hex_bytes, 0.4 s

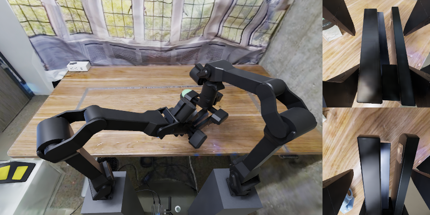R 174 516 430, -1 100 0, 64 1 -77, 86. L 125 529 386, 57 68 47, 63 1 -78, 56. Camera 629, 0 72 69, 100 0 0

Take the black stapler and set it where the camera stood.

7FC80471180080080000080080080080080080065E
